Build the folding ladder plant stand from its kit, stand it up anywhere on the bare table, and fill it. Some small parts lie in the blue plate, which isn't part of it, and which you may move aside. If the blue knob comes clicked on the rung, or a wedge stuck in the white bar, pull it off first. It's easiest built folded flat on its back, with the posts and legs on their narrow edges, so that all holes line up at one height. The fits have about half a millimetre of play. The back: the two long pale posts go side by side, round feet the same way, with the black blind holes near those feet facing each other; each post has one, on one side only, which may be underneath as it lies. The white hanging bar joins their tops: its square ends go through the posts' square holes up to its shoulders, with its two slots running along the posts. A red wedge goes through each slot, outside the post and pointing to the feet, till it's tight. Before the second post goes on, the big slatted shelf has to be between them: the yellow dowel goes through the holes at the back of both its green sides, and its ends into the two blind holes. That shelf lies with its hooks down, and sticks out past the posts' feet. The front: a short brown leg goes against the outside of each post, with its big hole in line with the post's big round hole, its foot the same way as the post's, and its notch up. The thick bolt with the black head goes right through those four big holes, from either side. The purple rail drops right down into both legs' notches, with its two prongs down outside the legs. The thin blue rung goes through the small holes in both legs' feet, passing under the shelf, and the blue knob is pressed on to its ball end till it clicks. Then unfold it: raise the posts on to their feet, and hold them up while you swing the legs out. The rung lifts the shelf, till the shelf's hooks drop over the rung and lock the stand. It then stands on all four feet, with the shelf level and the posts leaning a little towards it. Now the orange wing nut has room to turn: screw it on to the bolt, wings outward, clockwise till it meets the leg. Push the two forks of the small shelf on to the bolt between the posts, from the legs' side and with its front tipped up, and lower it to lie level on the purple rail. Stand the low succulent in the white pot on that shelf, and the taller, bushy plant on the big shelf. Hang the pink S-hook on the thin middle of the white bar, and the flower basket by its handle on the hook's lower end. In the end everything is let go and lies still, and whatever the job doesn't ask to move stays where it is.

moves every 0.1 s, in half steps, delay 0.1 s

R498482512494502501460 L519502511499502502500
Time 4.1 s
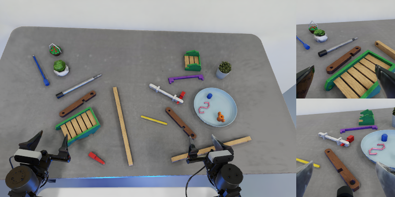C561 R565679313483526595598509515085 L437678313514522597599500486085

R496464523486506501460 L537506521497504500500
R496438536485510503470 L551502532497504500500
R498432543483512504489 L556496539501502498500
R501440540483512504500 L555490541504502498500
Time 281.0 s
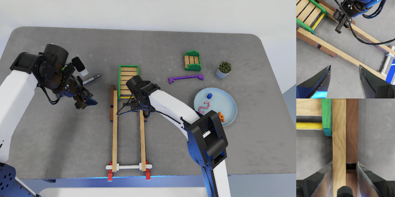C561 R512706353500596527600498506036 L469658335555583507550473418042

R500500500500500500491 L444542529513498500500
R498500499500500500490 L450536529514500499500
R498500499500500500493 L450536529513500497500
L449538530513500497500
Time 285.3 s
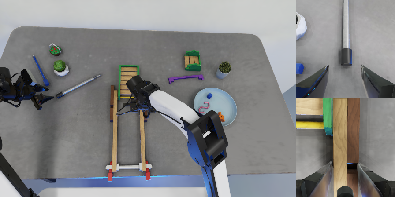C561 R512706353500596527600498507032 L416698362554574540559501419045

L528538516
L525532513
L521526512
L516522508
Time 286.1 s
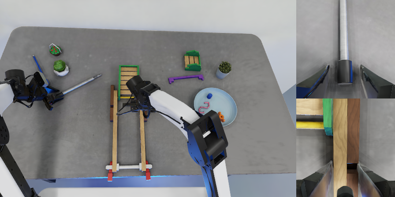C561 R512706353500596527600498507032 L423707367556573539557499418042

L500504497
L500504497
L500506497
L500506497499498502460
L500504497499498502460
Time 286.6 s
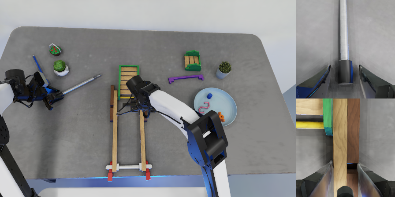C561 R512706353500596527600498507032 L423707367556573539557499418033

L500504497499498502474
L500504497497500500480
L500504500499500502480
L498504499499500502480
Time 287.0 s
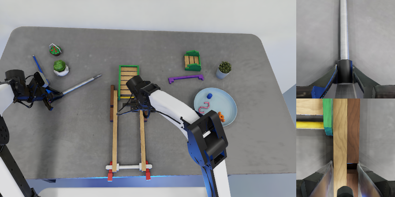C561 R512706353500596527600498507032 L423707367556573539557499418020

L500488497
L500472497
L501456498
L502448501
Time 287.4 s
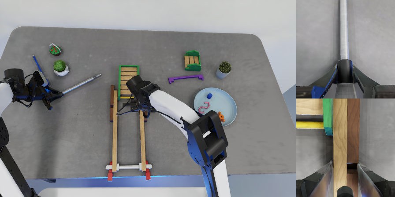C561 R512706353500596527600498507032 L422704366556574538558499418020

L501466498
L503486497
hold
hold
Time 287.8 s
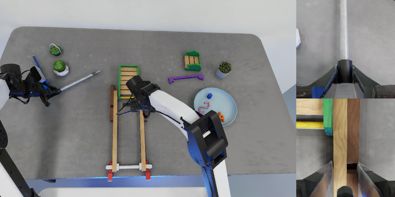C561 R512706353500596527600498507032 L422699366556574539558499418020

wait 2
L505492488500508500490
L505482475500514497490
L506466458500526497490
L508456447501534496490
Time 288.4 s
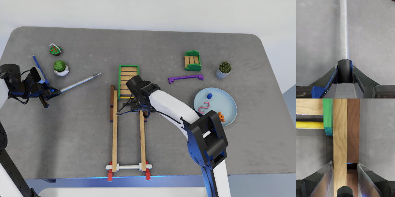C561 R512706353500596527600498507032 L423696363558574534551499414020

L514450436502540494490
L518450429502542494490
L518448426501542493490
L515446426499542494490
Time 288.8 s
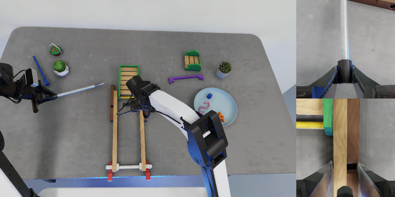C561 R512706353500596527600498507032 L424688353565573521532500405020

L514450431499540494490
L514454433499538494490
L510468448498530496490
L506476458497522497490
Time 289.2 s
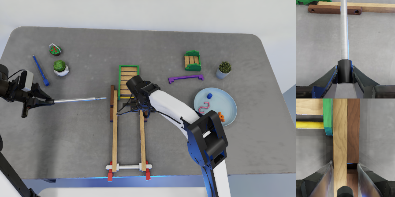C561 R512706353500596527600498507032 L425680343570572507509501400020

L503488474497512497490
L503494484497504497490
L502498491
L501498493
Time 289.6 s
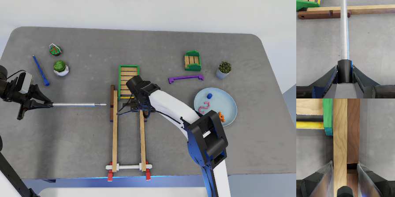C561 R512706353500596527600498507032 L426677340570571502502501400020

L501500493
L501500493
L502500494
L502500494
L502500494
L502500494
L502500494
L502500494
L501498496
hold
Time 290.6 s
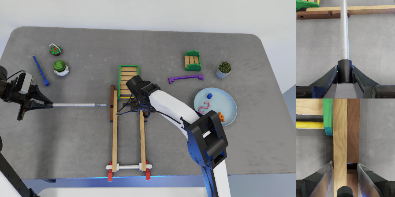C561 R512706353500596527600498507032 L426677339571571501502500400020

hold
hold
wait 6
L500520500
L500538500
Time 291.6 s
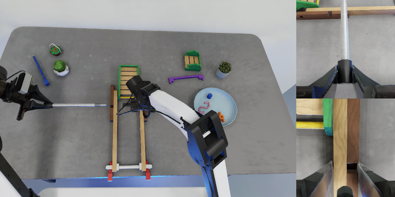C561 R512706353500596527600498507032 L426677339571571501502500400020

L499554502
L499558504
L499558504
L499558504
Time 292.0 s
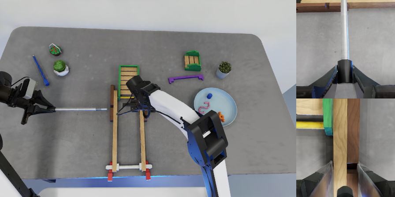C561 R512706353500596527600498507032 L426687338571570500502499400020

L499558504
L499556504
L500538503
L500532503
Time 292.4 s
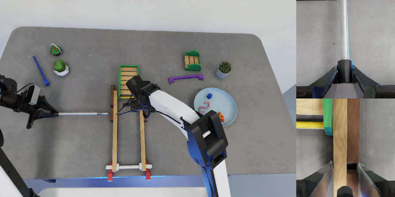C561 R512706353500596527600498507032 L426697338571570501502499400020

L500530503
L502534501
L502528501
L502516501
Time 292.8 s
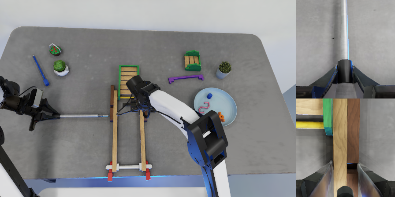C561 R512706353500596527600498507032 L426702339571571501502500400020

L502514501
L503516500
L501518498
L503518500
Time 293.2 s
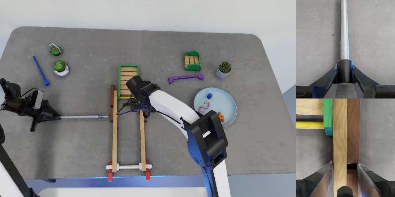C561 R512706353500596526600498507032 L426704339571571501502500400020

L502518501
L502514501
L503508500
L501504498
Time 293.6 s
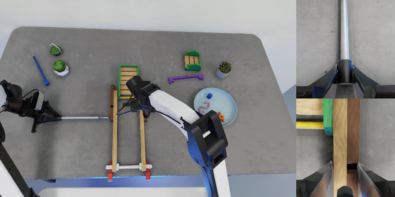C561 R512706353500596526600498507032 L426707339571571501502500400020

hold
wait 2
L507502501
L513500500
L516500500
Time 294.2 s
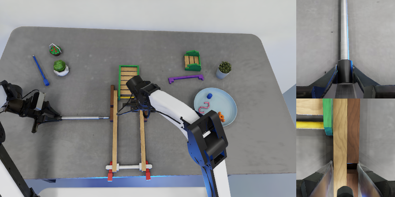C561 R512706353500596526600498507032 L427707339571570501502500400020

L516500500
L514500502
L516500503
L514500502
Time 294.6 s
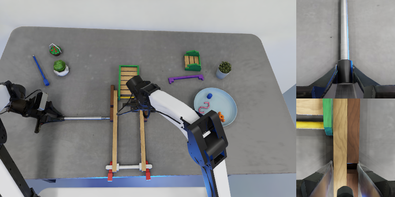C561 R512706353500596526600498507032 L429707339571570501501500400020

L514500502
L514500502
L512500502
L506500502
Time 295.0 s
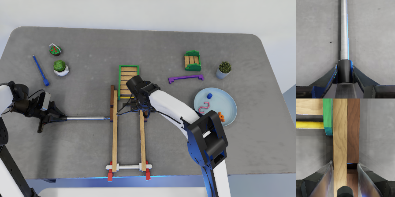C561 R512706353500596526600498507032 L432707339571570501501500400020

hold
hold
hold
L502502501
L501502498500500503490
